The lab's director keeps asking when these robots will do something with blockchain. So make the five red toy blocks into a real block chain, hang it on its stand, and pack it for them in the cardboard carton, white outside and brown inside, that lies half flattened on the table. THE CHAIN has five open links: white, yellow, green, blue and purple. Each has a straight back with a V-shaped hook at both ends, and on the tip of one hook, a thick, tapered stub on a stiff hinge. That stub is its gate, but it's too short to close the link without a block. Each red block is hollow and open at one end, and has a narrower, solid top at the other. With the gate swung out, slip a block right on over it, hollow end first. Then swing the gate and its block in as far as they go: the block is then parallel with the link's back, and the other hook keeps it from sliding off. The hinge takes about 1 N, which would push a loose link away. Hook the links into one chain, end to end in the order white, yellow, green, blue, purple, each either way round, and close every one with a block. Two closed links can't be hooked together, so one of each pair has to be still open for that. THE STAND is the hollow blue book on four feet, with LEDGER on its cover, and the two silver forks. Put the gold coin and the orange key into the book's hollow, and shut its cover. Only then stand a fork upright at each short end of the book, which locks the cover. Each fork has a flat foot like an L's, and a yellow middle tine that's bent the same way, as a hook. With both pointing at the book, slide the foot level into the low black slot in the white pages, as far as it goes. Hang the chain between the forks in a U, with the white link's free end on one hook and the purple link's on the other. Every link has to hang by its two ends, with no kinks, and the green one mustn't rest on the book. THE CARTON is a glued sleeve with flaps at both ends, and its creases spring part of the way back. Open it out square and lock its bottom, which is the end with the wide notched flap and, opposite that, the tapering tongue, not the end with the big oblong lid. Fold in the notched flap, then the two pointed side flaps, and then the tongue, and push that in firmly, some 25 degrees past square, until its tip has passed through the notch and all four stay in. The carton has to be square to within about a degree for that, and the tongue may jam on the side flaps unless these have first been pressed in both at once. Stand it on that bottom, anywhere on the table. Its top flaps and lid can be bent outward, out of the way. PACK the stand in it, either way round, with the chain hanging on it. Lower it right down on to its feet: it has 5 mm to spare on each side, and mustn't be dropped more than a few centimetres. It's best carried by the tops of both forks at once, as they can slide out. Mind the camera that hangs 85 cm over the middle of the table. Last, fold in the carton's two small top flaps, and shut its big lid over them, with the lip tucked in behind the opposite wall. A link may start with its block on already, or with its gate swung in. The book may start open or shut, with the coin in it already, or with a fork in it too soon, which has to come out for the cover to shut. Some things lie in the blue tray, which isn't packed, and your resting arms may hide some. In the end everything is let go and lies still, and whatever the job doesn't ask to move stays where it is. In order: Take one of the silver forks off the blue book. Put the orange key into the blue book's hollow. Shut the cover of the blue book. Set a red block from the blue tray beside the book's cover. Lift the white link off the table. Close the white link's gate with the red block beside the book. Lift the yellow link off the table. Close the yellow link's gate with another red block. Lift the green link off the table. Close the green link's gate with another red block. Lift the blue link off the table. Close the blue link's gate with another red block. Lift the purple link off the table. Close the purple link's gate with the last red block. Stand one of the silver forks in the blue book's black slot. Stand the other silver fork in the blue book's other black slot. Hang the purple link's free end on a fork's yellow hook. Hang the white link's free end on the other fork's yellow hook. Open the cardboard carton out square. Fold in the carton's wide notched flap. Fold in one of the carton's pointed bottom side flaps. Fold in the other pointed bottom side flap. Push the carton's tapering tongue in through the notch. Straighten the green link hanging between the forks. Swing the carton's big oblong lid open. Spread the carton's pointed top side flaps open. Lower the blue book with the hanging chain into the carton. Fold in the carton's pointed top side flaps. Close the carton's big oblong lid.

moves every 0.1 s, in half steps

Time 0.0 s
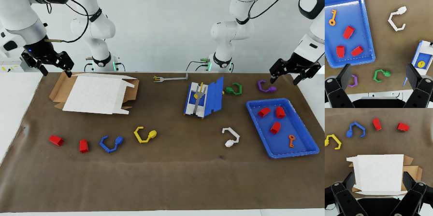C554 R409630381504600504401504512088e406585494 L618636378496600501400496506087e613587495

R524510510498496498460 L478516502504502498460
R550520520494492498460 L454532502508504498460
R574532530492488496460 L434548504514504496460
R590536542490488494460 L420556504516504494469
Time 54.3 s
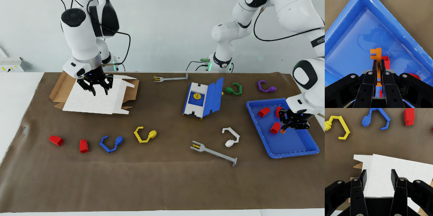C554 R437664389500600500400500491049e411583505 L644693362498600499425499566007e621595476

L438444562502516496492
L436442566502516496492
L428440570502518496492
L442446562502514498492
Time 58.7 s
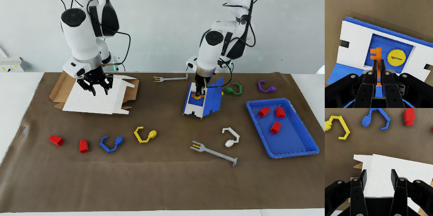C554 R437664389500600500400500491049e411583505 L551697414499600502500498600007e603585512

L490514504
L492512502498506502492
L492512502498506502492
L494506502
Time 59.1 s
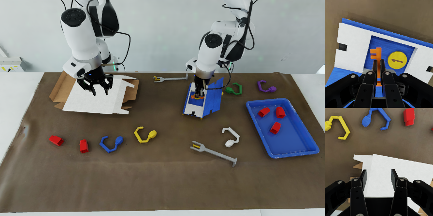C554 R437664389500600500400500491049e411583505 L551700414499600502502498600007e603585510

L494502502
L494496502
L494494502
L494494502
L494494502
L494494502
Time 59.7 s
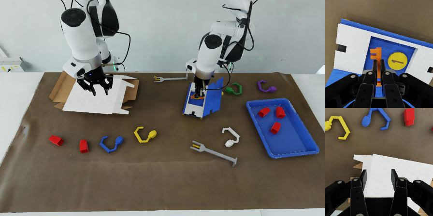C554 R437664389500600500400500491049e411583505 L551701415499600502503498600007e603585510

L496494502
L498494500
L502494500
L504496500
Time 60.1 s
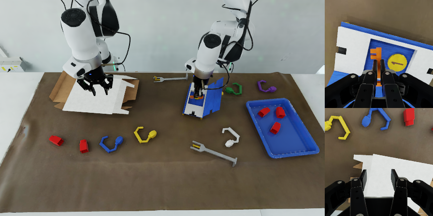C554 R437664389500600500400500491049e411583505 L550700415498600501503499600007e603585510

L504496500
L504496500
L504496500
L504496500
L504496500
L502496500
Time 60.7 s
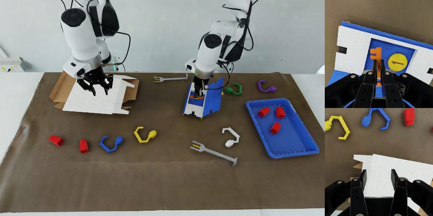C554 R437664389500600500400500491049e411583505 L550700414498600501503499600007e603585510

L502496502
L502496502
L502496502
L502516502
L502532502
L502538502
L500544502
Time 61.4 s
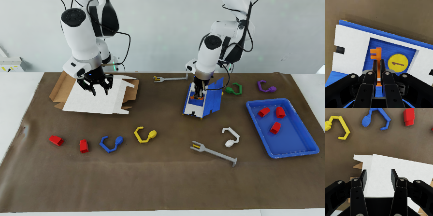C554 R437664389500600500400500491049e411583505 L551703415498600501503500600007e603585509

L498542498
L496540496
L494536494
L494532494
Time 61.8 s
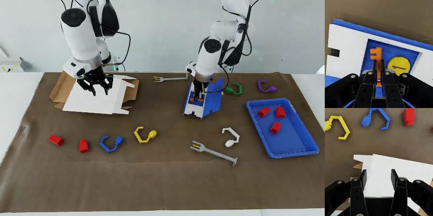C554 R437664389500600500400500491049e411583505 L551707415497600501503499600007e603585508

L496530494
L496530494
L496528496
L496522496
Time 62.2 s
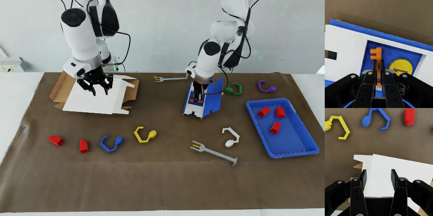C554 R437664389500600500400500491049e411583505 L551710415497600501503499600007e602585506

L496516496
L494512494
L494510494
L494510496
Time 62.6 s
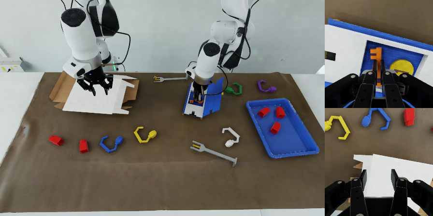C554 R437664389500600500400500491049e411583505 L551711415498600501504499600007e602586505

L494508496
L494506496
L494506496
L494506496
L494506496
L494504496
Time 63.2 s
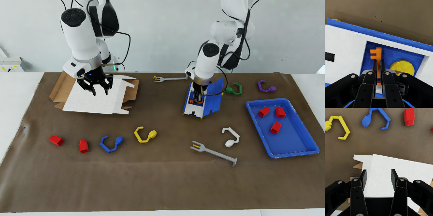C554 R437664389500600500400500491049e411583505 L551712415498600501503499600007e602586504

L494502496
L496498496
L498496496
L500496496
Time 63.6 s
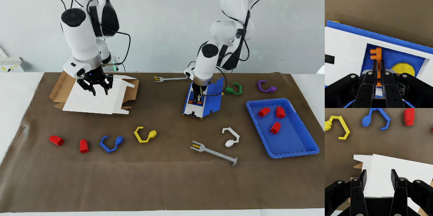C554 R437664389500600500400500491049e411583505 L550712415498600501503499600007e602586503

L500496496
L500496496
L500498498500500500514
L502498498502500500509
L502498498502500500509
